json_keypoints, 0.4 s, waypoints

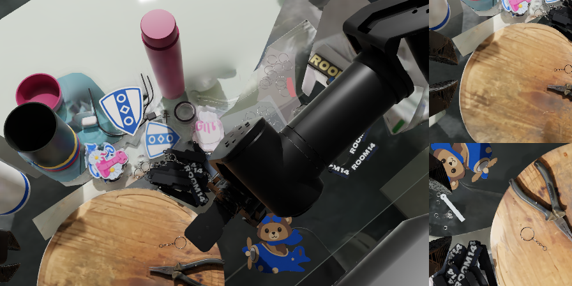R 269 -81 68, 2 6 -100, 98 19 3, 61. L 427 292 150, -14 -22 -97, -84 55 -1, 23. Camera 183 33 976, 22 -17 -96, -61 -79 0
{"right": {"points": [266.6, -88.8, 187.3, 229.1, -89.1, 66.2, 308.9, -73.7, 68.8]}, "left": {"points": [443.5, 317.9, 265.7, 409.1, 303.4, 149.6, 445.2, 279.9, 149.8]}}

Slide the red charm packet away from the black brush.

{"right": {"points": [250.3, -182.2, 166.8, 215.1, -179.4, 45.0, 297.3, -177.4, 49.0]}, "left": {"points": [443.8, 318.0, 265.9, 408.9, 303.8, 149.8, 446.0, 279.7, 150.0]}}
